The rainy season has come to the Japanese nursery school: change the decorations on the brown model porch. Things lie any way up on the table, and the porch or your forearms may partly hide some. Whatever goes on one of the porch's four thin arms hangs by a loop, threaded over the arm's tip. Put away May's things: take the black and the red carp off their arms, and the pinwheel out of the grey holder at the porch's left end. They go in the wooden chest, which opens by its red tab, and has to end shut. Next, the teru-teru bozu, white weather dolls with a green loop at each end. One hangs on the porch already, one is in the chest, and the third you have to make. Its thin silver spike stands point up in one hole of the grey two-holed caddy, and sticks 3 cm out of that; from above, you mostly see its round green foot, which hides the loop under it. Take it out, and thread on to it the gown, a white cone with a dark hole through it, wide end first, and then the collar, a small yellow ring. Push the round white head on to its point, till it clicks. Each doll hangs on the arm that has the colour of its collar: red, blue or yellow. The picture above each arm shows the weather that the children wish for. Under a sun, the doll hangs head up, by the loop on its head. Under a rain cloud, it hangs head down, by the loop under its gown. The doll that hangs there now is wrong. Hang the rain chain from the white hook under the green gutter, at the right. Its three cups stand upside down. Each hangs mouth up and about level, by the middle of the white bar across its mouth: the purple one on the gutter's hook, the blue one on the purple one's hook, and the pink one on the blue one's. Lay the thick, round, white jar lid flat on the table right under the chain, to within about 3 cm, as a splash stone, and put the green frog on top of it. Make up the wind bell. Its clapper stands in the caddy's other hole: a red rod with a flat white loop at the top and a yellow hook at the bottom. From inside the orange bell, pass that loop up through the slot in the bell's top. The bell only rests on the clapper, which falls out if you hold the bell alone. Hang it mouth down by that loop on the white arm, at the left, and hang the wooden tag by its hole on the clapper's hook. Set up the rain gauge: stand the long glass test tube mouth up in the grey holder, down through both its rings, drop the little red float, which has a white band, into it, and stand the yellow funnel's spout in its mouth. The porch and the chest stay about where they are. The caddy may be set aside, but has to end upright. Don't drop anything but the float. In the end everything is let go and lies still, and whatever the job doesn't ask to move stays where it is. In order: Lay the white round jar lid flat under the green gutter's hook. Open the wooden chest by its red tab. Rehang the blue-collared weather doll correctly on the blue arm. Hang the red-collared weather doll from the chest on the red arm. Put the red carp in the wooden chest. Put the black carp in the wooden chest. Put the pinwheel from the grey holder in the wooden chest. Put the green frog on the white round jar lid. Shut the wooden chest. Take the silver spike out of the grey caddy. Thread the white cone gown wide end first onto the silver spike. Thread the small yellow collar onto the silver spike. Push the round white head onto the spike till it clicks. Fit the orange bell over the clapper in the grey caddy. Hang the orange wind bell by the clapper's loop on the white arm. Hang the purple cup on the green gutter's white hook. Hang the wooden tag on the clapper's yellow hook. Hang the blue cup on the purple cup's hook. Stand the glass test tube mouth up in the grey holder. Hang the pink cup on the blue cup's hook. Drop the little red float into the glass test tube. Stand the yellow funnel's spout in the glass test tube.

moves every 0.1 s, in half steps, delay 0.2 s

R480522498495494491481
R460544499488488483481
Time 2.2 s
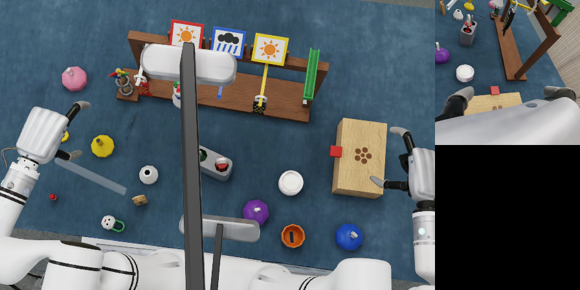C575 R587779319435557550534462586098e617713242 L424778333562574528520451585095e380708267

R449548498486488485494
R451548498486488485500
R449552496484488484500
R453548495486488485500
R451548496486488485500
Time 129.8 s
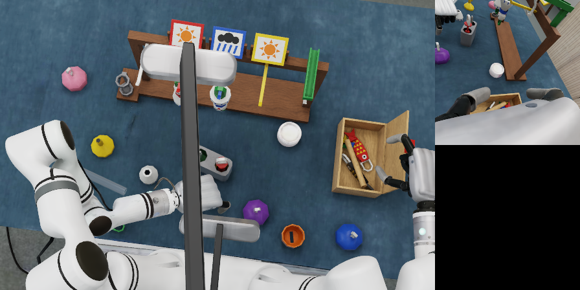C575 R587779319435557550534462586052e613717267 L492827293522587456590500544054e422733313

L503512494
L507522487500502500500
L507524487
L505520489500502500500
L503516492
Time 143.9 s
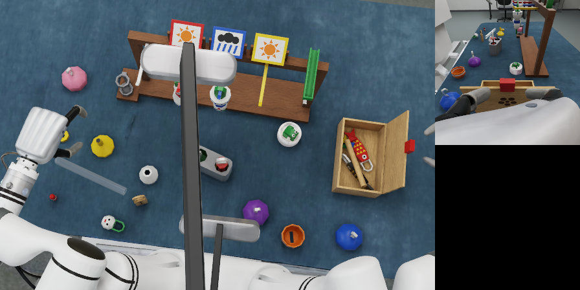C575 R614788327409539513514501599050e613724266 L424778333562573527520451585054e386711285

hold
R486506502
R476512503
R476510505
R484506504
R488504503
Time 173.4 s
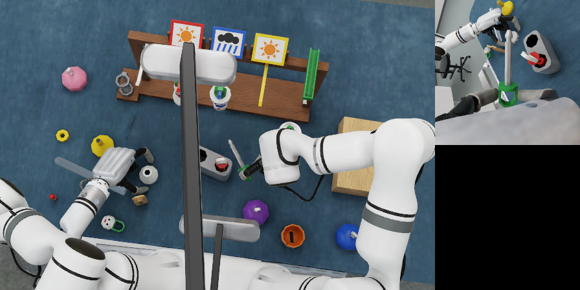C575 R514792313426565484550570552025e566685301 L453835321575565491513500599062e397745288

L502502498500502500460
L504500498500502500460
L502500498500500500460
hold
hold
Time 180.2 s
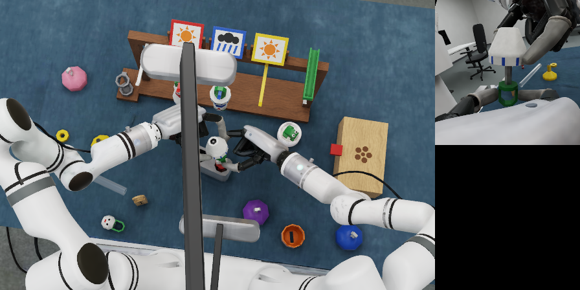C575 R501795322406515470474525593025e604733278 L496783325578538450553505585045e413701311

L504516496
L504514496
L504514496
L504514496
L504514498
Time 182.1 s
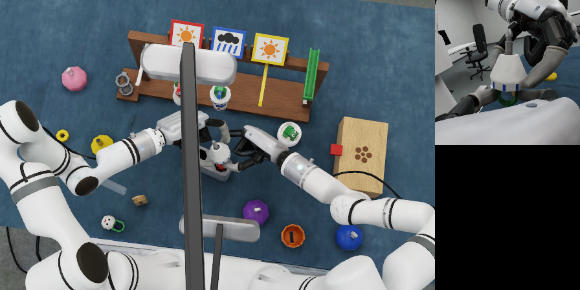C575 R501795322406515470474525593025e605733278 L498788324578537450552505585054e413706312

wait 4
L476488515
L453478530
L455486529
L451506512507500509496
L438516503508500515500
L430520506508498517500
L432524506510498517500
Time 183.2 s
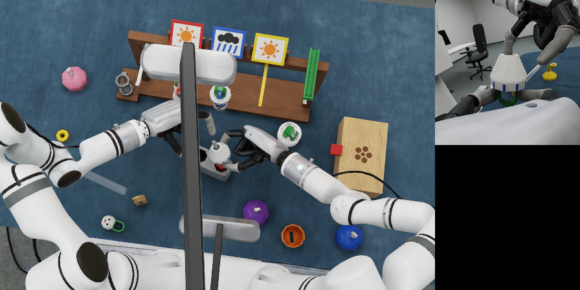C575 R501795322406515470474525593025e605733278 L486787328576542451552505585054e409702309

L432528506512496517500
L432530508512496519500
L456518505507498511500
L457518509505498511500
L443526515508498515500
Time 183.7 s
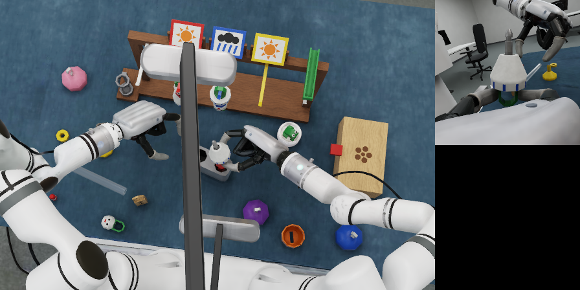C575 R501795322406515470474525593025e605733278 L471793329570557457550504587054e404700306

L432532520510496517500
L455520513507498511500
L457520511507498511500
L445526514510498515500
L436532517508496517500
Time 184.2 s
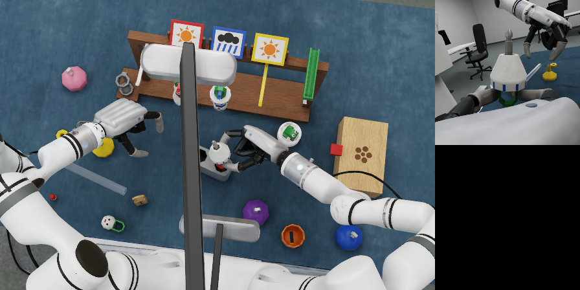C575 R501795322406515470474525593025e605733278 L458799333564568463548503588054e402701304

L459520513505498511500
L457520509505498511500
L443526511508498515500
L433532512508496517500
L457520509505498509500
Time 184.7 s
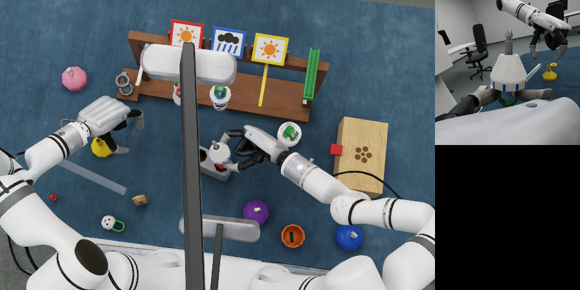C575 R501795322406515470474525593025e605733278 L444805337555578469546503589054e400703302

L457520507505498509500
L445524510510498515500
L433530512508496517500e496520498
L457518507505498511500e500514504
L457520509505498511500
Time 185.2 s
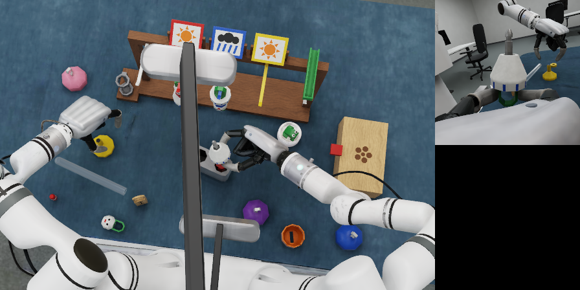C575 R501795322406515470474525593025e605733278 L430812339545586476543502590054e397707301

L447524514508498513500
L431530514510496517500
L457518509505498511500
L457518509505498511500
L445524514508498515500
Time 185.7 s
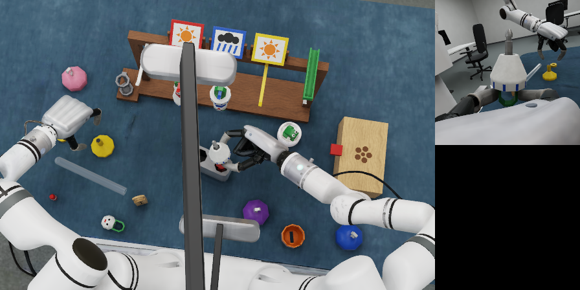C575 R501795322406515470474525593025e605733278 L418817342535592482542502591054e396712300

L437528513508496515500
L457518509505498511500
L464514506505498509500
L466514506505498509500
L466514506503498508500
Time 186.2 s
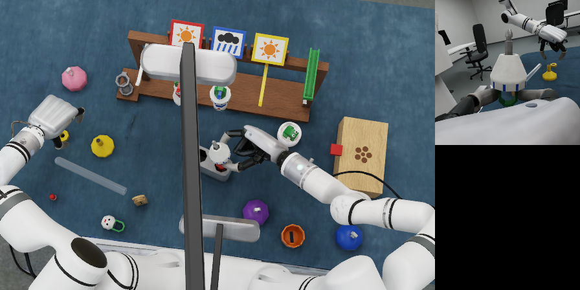C575 R501795322406515470474525593025e605733278 L406822345525596489540501591054e394717298

L474512505503498506500
L478510503503500506500
L484508502503500506500
L486504504
L486506502500498502500
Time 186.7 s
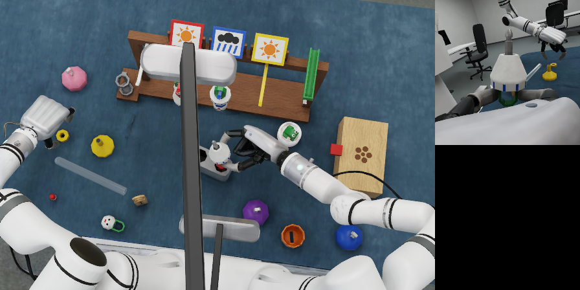C575 R501795322406515470474525593025e605733278 L399825346519598492540500592053e393720296

L486506502502498504500
L488506501
L490504501
L494502503
hold
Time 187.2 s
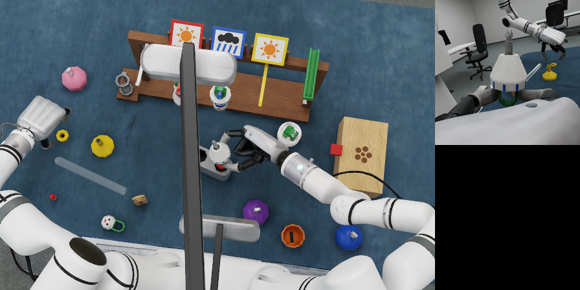C575 R501795322406515470474525593025e605733278 L396826347517598493539500592053e393722296

hold
hold
L502514498
L504526496
L504530496500500502500
L502522500
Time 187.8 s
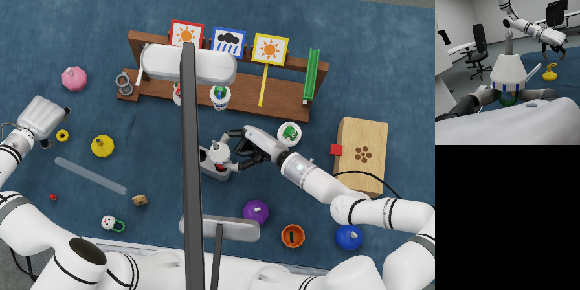C575 R501795322406515470474525593025e605733278 L397829347517598493539500592053e393724295

L502518500
L500510500
L500510500500498500488
L500510502500498500488
L500512500
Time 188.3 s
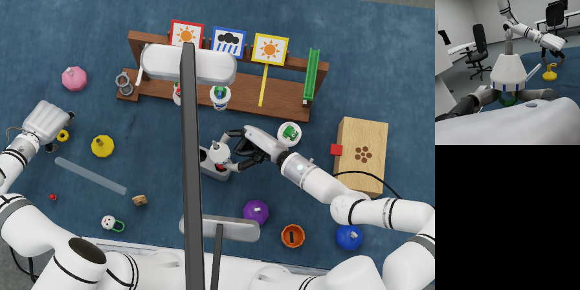C575 R501795322406515470474525593025e605733278 L397833346516598493539500592048e394729295

L500512500
L500510500
L500506500
hold
L498500500500500500460
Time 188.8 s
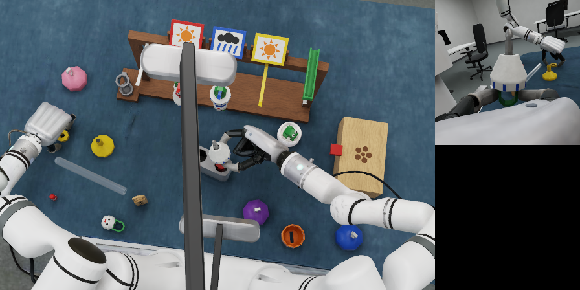C575 R501795322406515470474525593025e605733278 L398835346516598493539500592043e394731294

L498500500500500500460
L500500500500500500476
L500500500500500500476
L500500500500500500476
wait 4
L500472500
L500444500
L517428504502506500490
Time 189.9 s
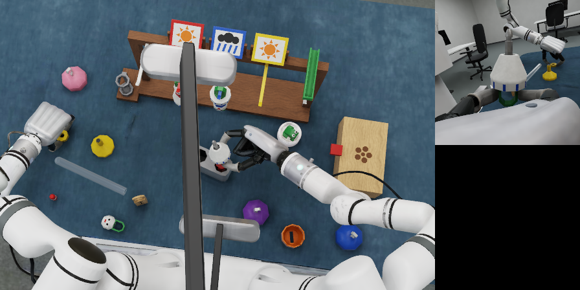C575 R501795322406515470474525593025e605733278 L398834345516598493539501592029e394728295

L538430498500510498490
L554444494497514494490
L558456493499516494490
L561462491499518494490
L538476496500510496490
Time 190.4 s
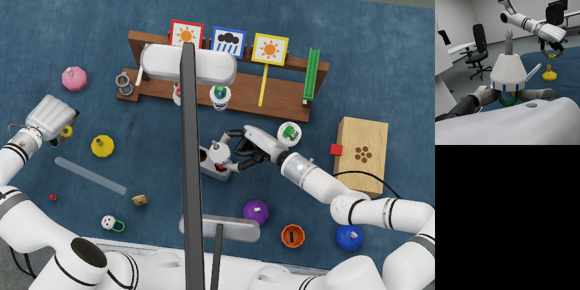C575 R501795322406515470474525593025e605733278 L407819344518598490547500588029e394714298

L536474498500510498490
L549468492500514496490
L564460493499518494490
L536476496500512498490
L536476496500512498490
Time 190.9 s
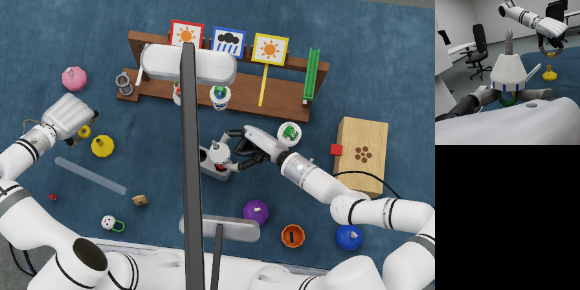C575 R501795322406515470474525593025e605733278 L420812342521597487557499582029e397707300

L549470490500514496490
L563462491499518494490
L536476496500510496490
L536476496500510496490
L549468492500514496490
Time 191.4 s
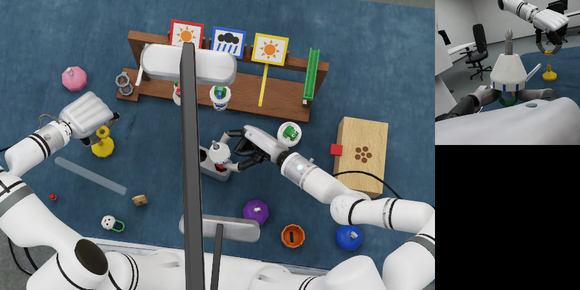C575 R501795322406515470474525593025e605733278 L431805340523596483566497575029e401700303

L563460491499518494490e530468515
L536476494500510496490e521482512
L536476494500510496490
L549470490500514496490
L563460491499518494490
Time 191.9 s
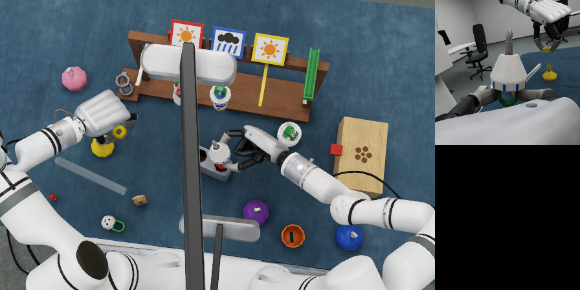C575 R501795322406515470474525593025e605733278 L442799337525595479573496568029e405695305

L538476494500510496490
L536476496502510498490
L551468492500514496490
L565460490499518494490
L538476494500512496490
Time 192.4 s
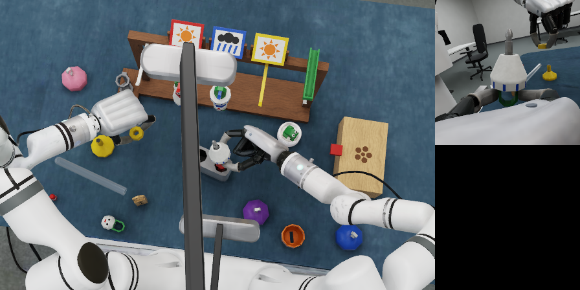C575 R501795322406515470474525593025e605733278 L455791335526593475581493559029e409690305

L549468492499514494490
L575454487499522492490
L595442485501528490490
L593442485499526492490
L593442485499526492490
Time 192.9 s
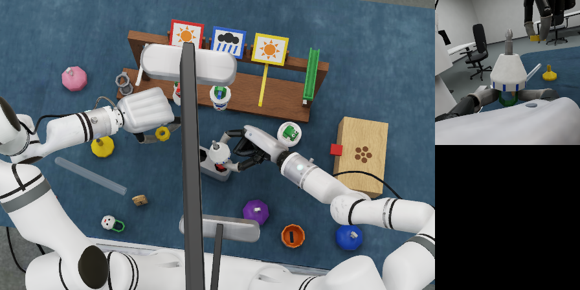C575 R501795322406515470474525593025e605733278 L472781332528591469589488545029e416683306

L593442483501528490490
L553466492501516494490
L516490498
hold
hold
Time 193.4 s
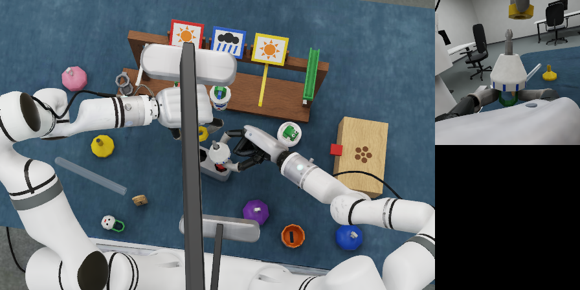C575 R501795322406515470474525593025e605733278 L489771329528589464594483530029e424678306

hold
L513500494502500502490
L525500489
L531496486504500500490
L529496489
L521506490
L511514495
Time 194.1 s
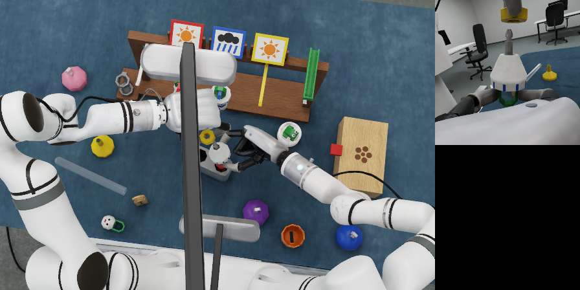C575 R501795322406515470474525593025e605733278 L494771326527590466594483530029e425678307

L506520495
L506520495
L504512498
L504510498
L504512498
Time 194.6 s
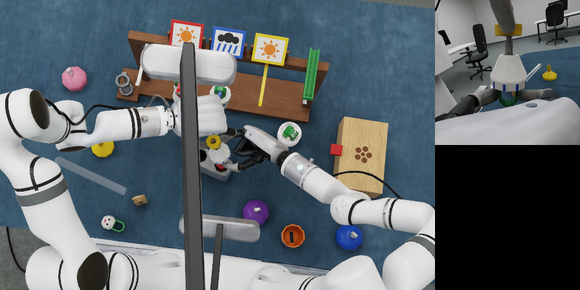C575 R501795322406515470474525593025e605733278 L496775325527590466594483530029e426681309

L504512498
L504512498
L504512498
L504510498
L502506500
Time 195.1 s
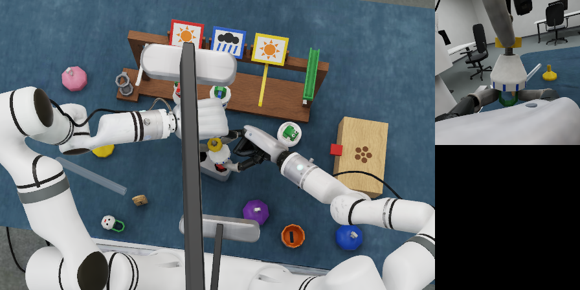C575 R501795322406515470474525593025e605733278 L496779325527590466594483530029e427683310

L502500500
hold
hold
L500498500502500500520
L500498500502500500520
L500498500500500500515
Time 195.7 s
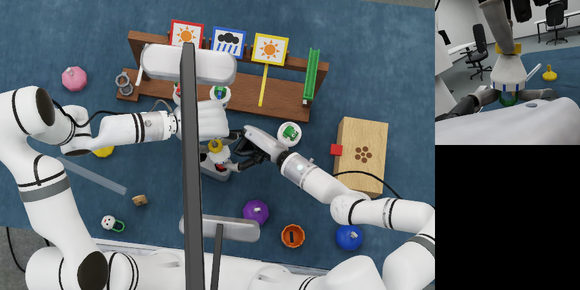C575 R501795322406515470474525593025e605733278 L497780325527590466594483530029e427684311

L500500502500500500505
hold
hold
hold
hold
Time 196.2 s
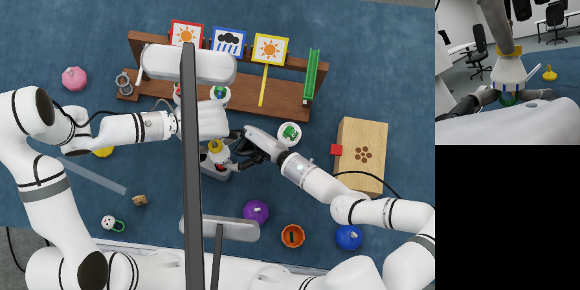C575 R501795322406515470474525593025e605733278 L497779325527590466594483530038e426683310

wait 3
L491470511
L480440522
L455464527513496505515
L438504517519490508515
L434520508515488506509
L439524497513488505500
L438530485513488507500
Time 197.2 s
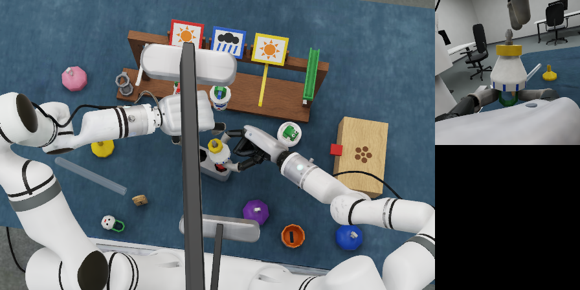C575 R501795322406515470474525593025e605733278 L486775329525594476593484532050e421679305

L439534479513486507500
L460520488508490503500
L467524476504492504500
L460530466511492507500
L451538457509488507500
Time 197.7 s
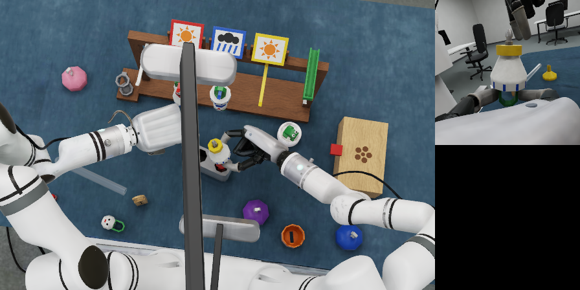C575 R501795322406515470474525593025e605733278 L473781325520597491592484536050e412684304

L469524471504492504500
L472526469504492504500
L463532462513490507500
L456540451511488507500
L472524467504492504500
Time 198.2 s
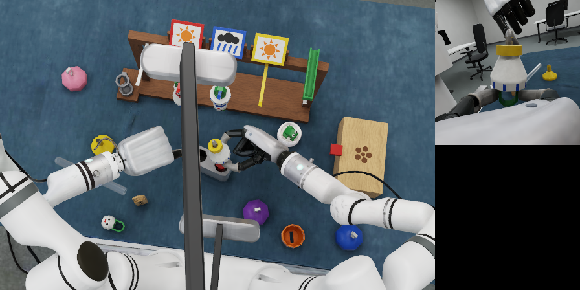C575 R501795322406515470474525593025e605733278 L463790317514599503590486541050e403695302

L472524469507490505500
L462532466517488510500
L461540456513484509500
L461540456515482510500
L461540454518480514500
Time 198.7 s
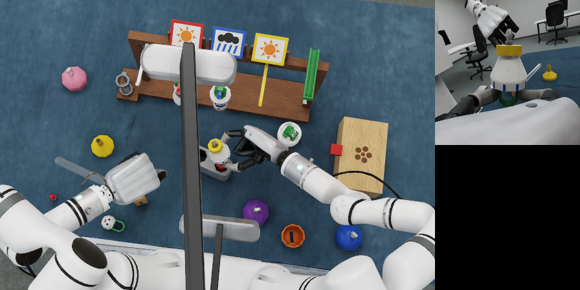C575 R501795322406515470474525593025e605733278 L454798308505599516587488547050e392712293

L470532463511484509500
L474534465511484511500
L469540459516484518500
L480534462509486511500
L480536466512484513500
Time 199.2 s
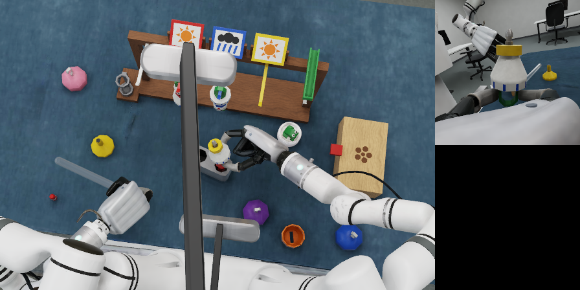C575 R501795322406515470474525593025e605733278 L445808297488594531582492557050e385732275

L476544465516482518500
L482538468510486513500
L485532478510486513500
L484532482512486517500
L488534481510486515500
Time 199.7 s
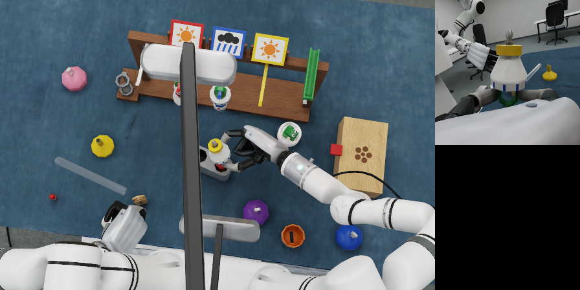C575 R501795322406515470474525593025e605733278 L440817290471588539575495566050e388747257

L489524489507490509500
L491518493505492507500e522524481
L491518495505492509500
L493518493503492508500
L493514495503494508500
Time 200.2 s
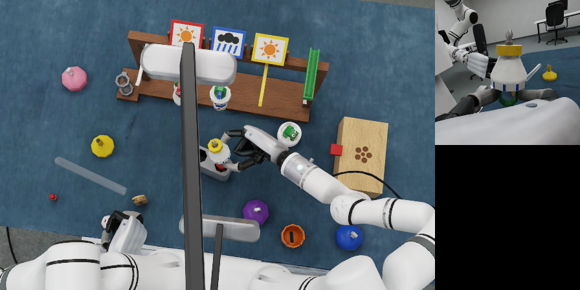C575 R501795322406515470474525593025e605733278 L437823287459581542569498572050e395755248

L494512497503494508500
L494512497503494506500
L493512495505494506500
L494510497503494506500
L498506498
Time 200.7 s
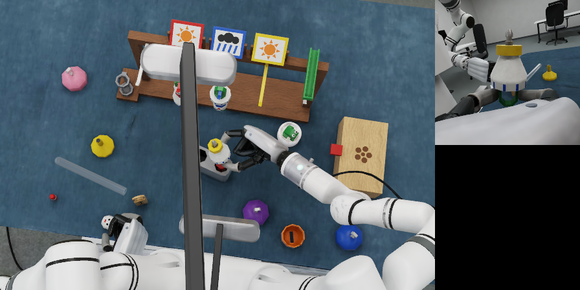C575 R501795322406515470474525593025e605733278 L436826286452577542566499575050e399758244

hold
hold
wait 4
L491512505
L485522512
L485522514502502502500
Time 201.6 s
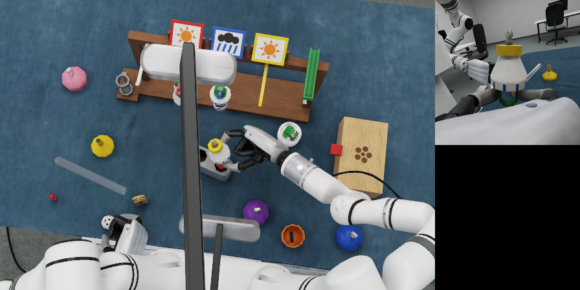C575 R501795322406515470474525593025e605733278 L435828286451577541564500577050e400759243

L491516511
L491512509
L497508506
L497506506502500500494
L497508506502500498494
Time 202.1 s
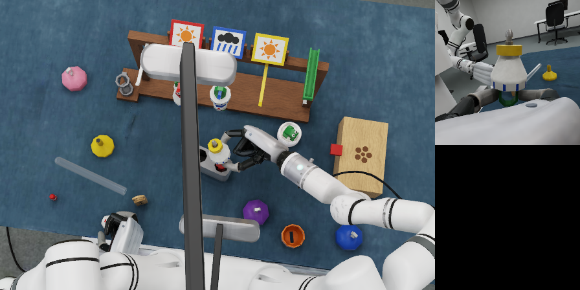C575 R501795322406515470474525593025e605733278 L432832289450576542565500576050e401760244

L495510507
L495510507
L495508507
L498502504
hold
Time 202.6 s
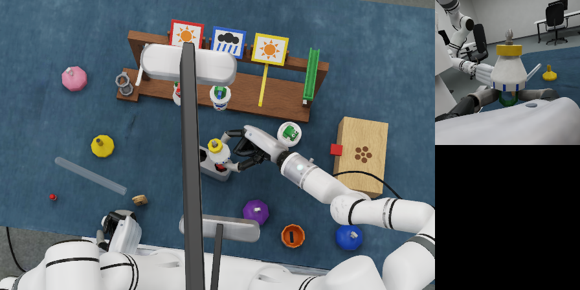C575 R501795322406515470474525593025e605733278 L431834290451576543565499576050e402761244

L502500502500500500460
L500500502500500500460
L500500502500500500470
L500500500500500500470
L500500500500500500470
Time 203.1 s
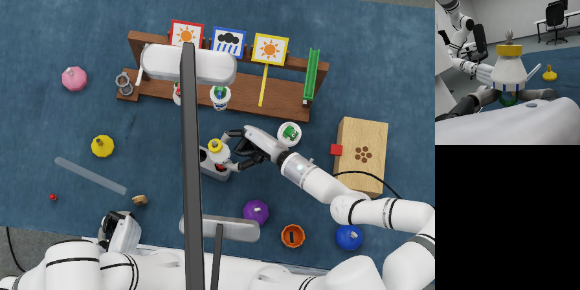C575 R501795322406515470474525593025e605733278 L431834290451576543565499576034e401761245

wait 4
L500470500
L500440500
L511432509493504489490
L522436516488506481490
L531446523483510476490
